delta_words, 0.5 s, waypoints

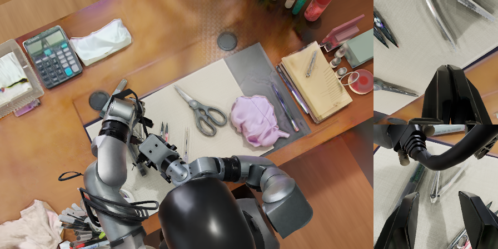R -108 893 128, -61 54 57, 69 0 73, 37. L -125 902 215, 14 97 22, -92 3 40, 0. Camera 944, 0 98 19, 100 0 0

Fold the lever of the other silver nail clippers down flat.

R right 0 tipaway 0 close 26 L down 1 tipaway 2 cw 14
